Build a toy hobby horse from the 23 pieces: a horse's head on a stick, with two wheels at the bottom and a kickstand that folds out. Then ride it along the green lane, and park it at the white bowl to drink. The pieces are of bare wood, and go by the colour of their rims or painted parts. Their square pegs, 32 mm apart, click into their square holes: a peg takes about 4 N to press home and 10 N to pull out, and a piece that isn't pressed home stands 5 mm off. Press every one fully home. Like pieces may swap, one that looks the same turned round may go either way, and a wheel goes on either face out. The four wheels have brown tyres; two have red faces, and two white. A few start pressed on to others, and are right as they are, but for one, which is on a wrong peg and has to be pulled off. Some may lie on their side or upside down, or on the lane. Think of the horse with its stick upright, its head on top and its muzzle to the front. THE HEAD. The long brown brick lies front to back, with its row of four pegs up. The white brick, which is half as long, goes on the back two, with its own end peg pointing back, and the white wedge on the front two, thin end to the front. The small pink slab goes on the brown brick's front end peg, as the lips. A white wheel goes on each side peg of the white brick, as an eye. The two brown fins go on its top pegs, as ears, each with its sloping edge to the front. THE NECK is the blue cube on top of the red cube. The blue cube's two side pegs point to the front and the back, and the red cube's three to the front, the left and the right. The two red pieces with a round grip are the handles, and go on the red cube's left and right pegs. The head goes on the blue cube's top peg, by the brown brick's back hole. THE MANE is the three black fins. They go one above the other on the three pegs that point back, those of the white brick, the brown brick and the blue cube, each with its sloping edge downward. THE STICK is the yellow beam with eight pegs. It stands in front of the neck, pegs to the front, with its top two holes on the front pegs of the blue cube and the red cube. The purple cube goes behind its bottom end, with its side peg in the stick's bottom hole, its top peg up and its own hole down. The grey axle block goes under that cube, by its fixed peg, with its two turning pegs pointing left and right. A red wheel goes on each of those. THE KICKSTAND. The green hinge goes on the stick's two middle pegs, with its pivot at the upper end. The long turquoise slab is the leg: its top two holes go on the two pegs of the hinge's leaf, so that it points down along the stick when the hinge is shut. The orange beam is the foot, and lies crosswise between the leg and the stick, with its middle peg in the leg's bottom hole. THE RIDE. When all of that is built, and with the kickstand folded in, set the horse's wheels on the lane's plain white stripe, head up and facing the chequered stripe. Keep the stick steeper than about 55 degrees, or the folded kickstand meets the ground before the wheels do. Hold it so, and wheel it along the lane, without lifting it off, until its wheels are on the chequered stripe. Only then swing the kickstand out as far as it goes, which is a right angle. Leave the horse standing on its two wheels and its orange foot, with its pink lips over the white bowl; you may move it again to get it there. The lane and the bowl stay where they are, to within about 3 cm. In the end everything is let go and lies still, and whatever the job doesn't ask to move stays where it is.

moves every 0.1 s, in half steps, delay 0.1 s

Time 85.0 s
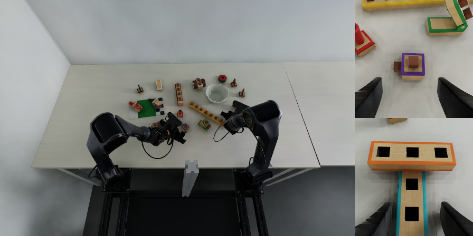C560 R583731381537571560586498449053 L504721358550572548570500428062

R498494511
R499496508
R499496506
hold
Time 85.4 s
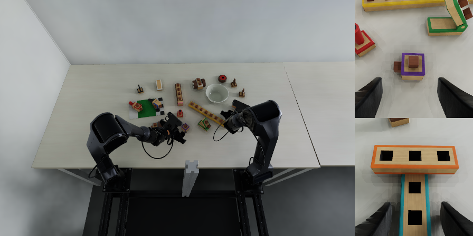C560 R583731382537571560586499449053 L504721358550572548570500428062

hold
hold
hold
R500500500500500500460
R500500500500500500460
